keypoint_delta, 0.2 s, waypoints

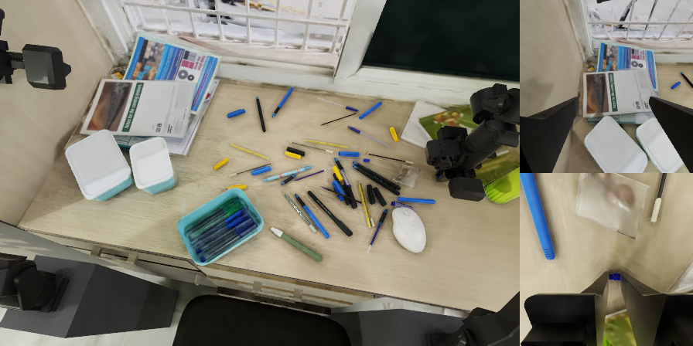R 456 588 311, -1 100 -3, 16 3 99, 11. L -393 325 397, 8 67 74, 99 2 -13, 86. Camera 600, 0 88 48, 100 0 0

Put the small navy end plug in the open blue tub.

R500484500501499510498499489 L500500500500500500500500500
